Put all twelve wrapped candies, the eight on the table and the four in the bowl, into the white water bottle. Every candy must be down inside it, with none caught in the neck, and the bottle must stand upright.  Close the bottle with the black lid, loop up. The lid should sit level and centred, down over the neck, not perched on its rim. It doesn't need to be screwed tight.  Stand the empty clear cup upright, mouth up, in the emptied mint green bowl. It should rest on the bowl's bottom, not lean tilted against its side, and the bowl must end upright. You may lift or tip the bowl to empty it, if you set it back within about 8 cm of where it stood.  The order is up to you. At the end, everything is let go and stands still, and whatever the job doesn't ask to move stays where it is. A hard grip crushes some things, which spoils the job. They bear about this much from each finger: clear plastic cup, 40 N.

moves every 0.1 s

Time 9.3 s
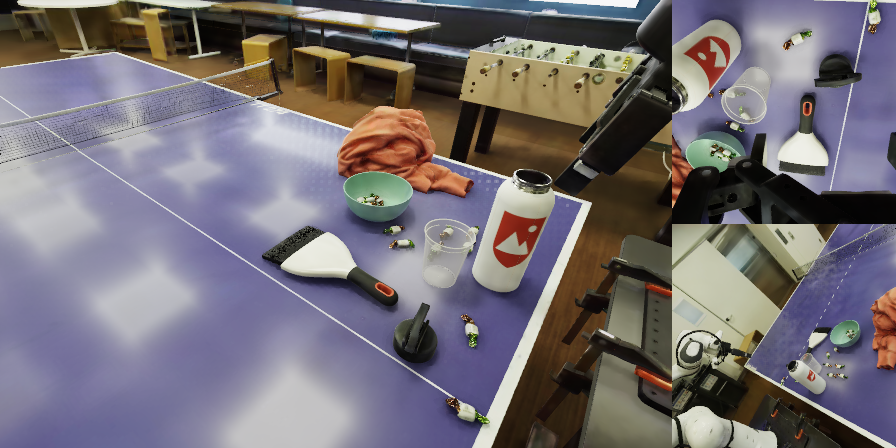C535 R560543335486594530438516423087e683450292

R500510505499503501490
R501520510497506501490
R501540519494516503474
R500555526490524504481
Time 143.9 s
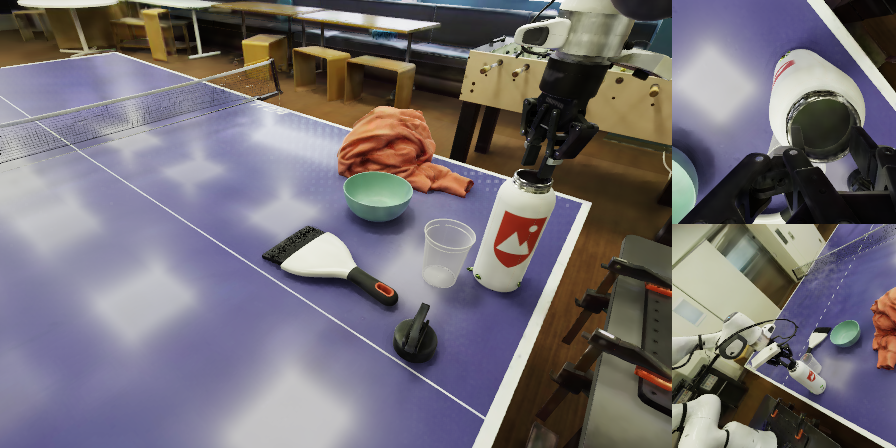C535 R583568386499600500515500401040e647441306

hold
hold
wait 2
R497491501
R493481504
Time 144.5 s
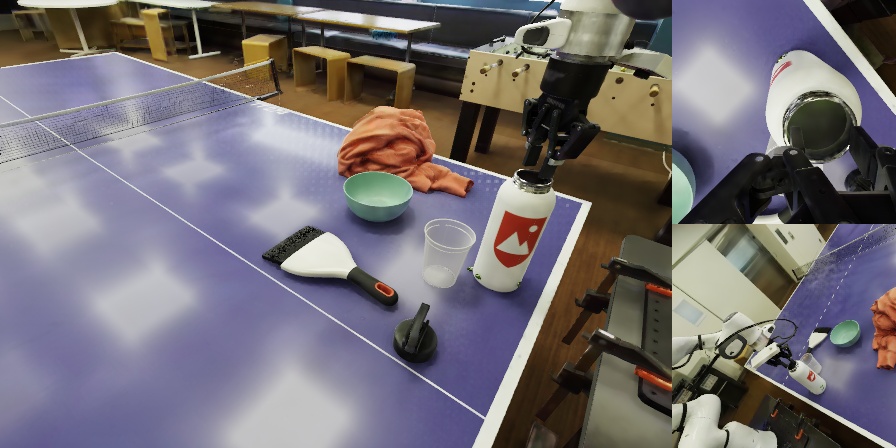C535 R584568385500600499515499401040e647441306

R477484511499501500500
R461490518498501500500
R444511525494501499500
R431531529490501499500
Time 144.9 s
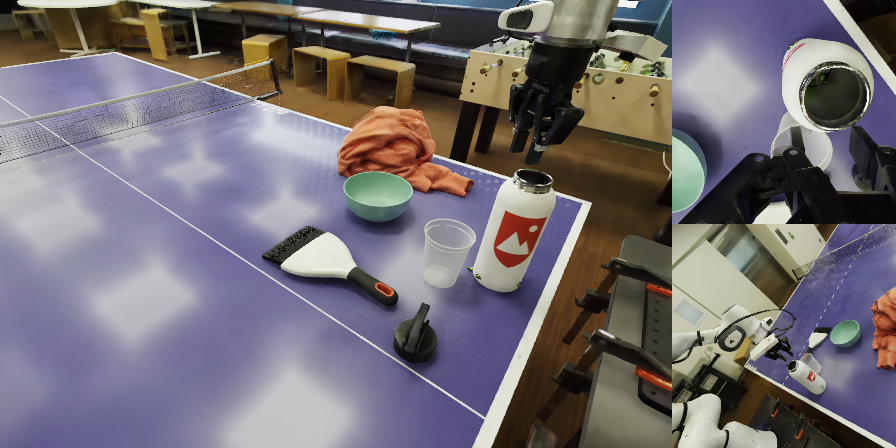C535 R576564389502600501517501401040e645441311

R426551530487502499500
R425564530485503501500
R437570525486503502500
R449571518488503503500
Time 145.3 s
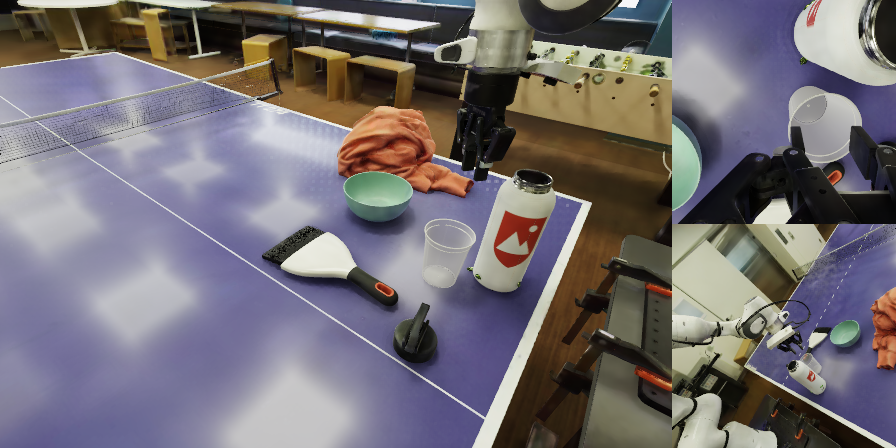C535 R560577395505600492517491402040e638445341

R465560512492503503500
R475548507495503502500
R483531505498503501500
R487518505
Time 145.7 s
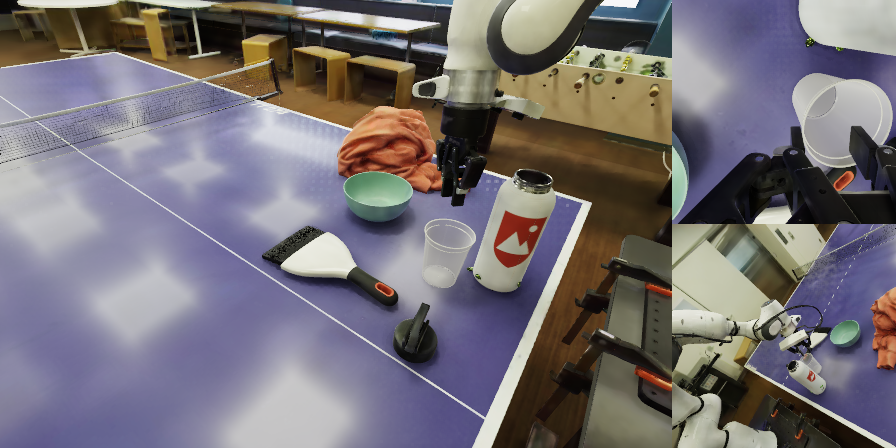C535 R555590396503599485516485403040e634452357

R489510505
R491507506
R493507506
R494508506
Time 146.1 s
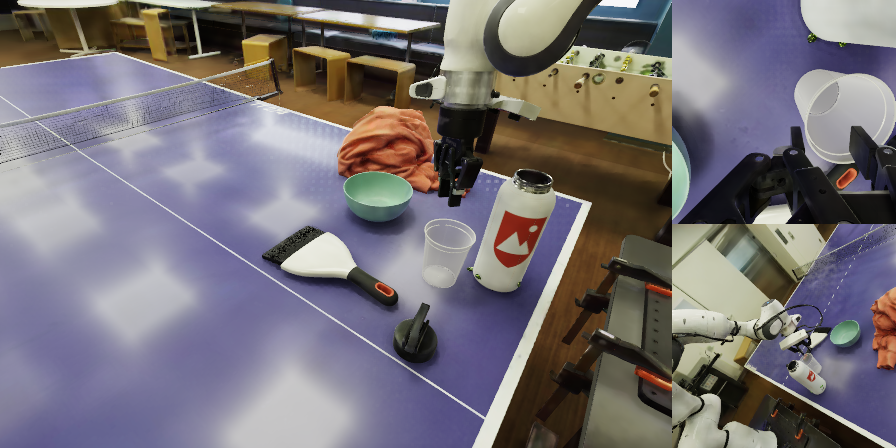C535 R554590396503599486516486402040e633452358

R495508504
R495507502
R497505501
R498502501
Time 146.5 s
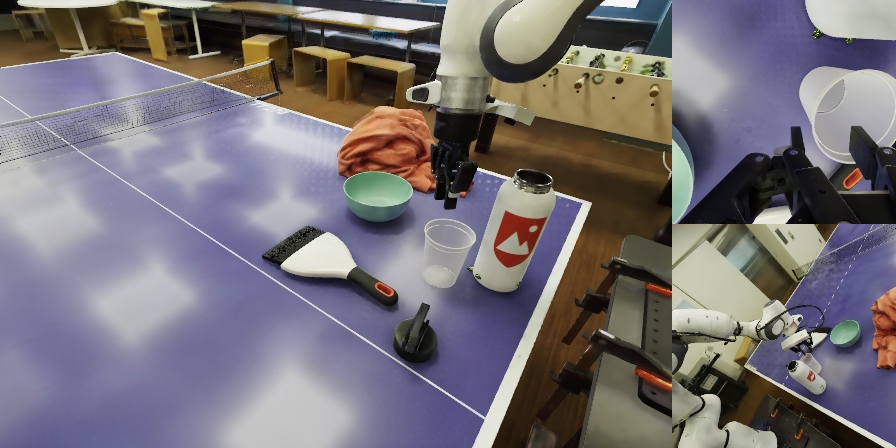C535 R553592397502599486514486402040e632454360

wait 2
R501498500
R501498499
R502498499
R502498499
R502498499
R502498499
R502498499
R503509497
R504520495
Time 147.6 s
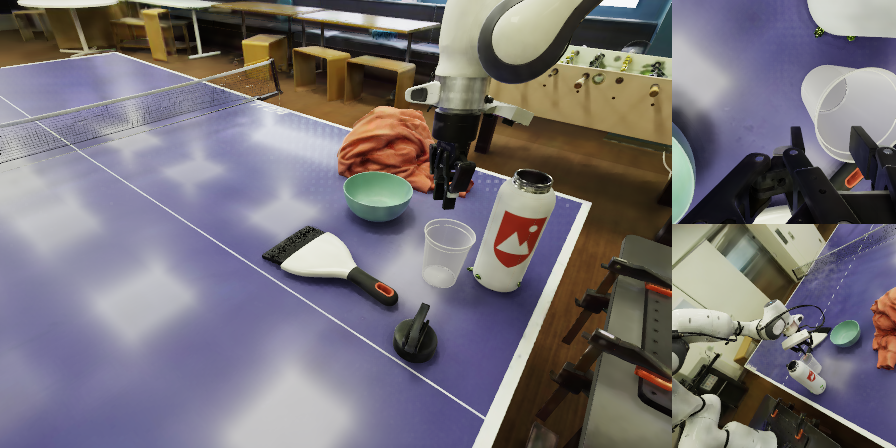C535 R553593397502599486515486402040e632454360

R504530493
R503538492
R501538493
R500534494
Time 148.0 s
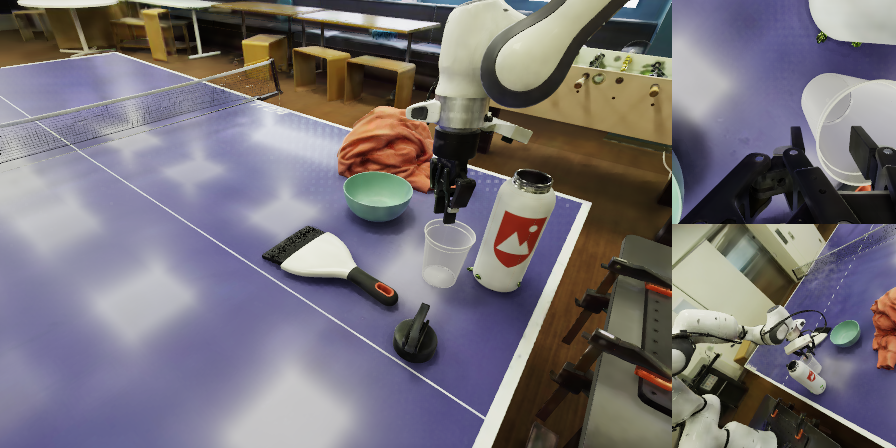C535 R554600396503599487515486402040e630456363

R499524496499501501482
R499515498499501501482
R499508499500501501485
R499505500
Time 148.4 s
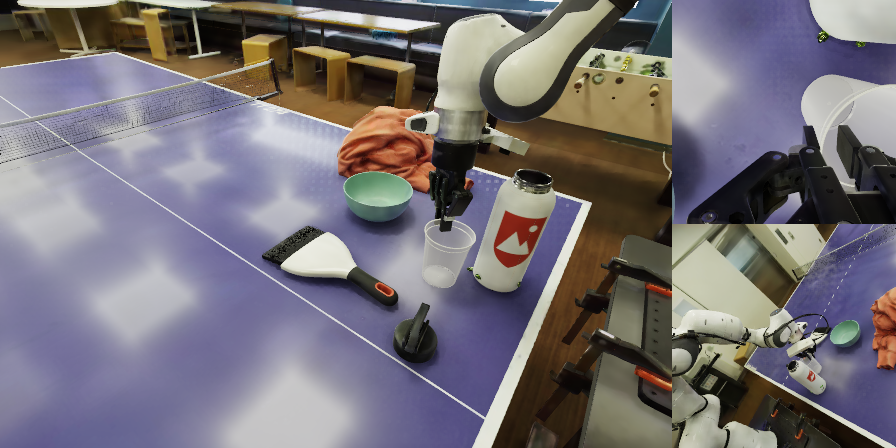C535 R554604395502599486515486402021e629459366

R499505500
R499505500
R500505499
R500504499
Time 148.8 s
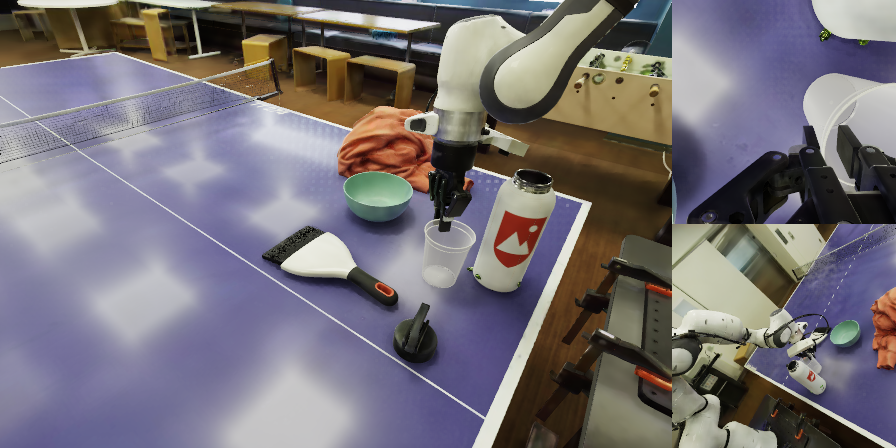C535 R554605395502599487514486402021e629459366

R500503499
hold
hold
R500499500500500500478
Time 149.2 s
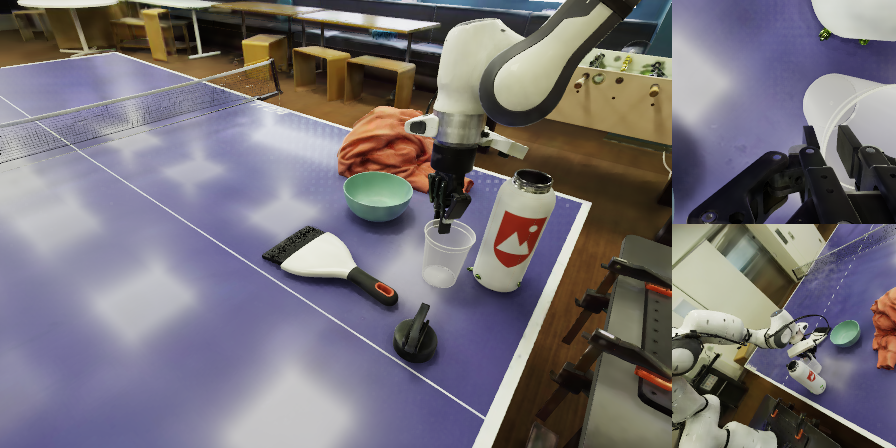C535 R554605395502599486514486402020e629459366

R500499500500500500478
R500499500500500500481
R500499500500500500490
R500499500500500500490
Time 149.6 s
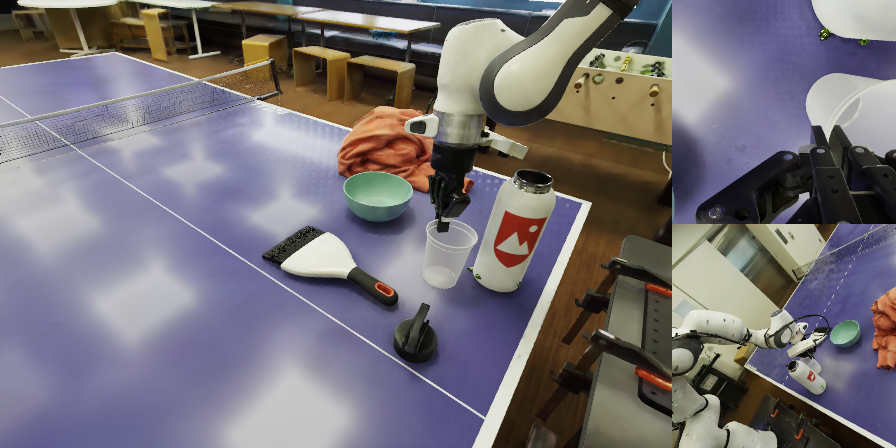C535 R554605395502599486514486402009e629459366

R500499500500500500490
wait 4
R500487502
R500475504
R497452512
R495433518
R489425535498501499490
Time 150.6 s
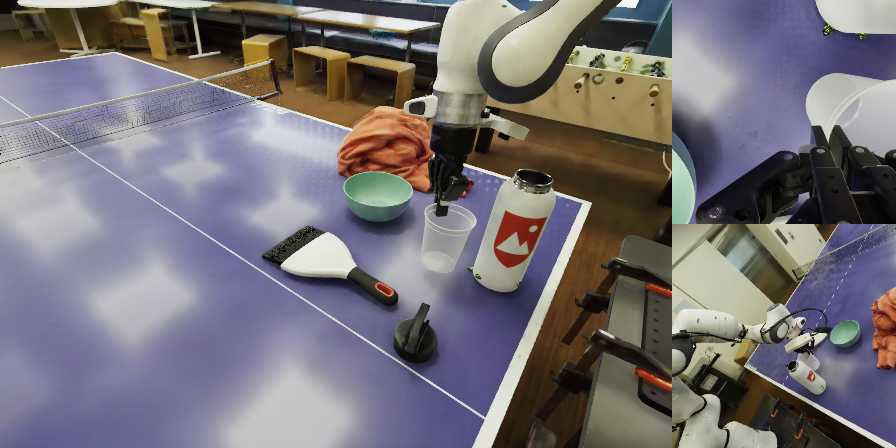C535 R552595399502599488512488402009e631456363

R483425548498502499490
R475444563497503500491
R467464572496504501490
R462484578495504502491
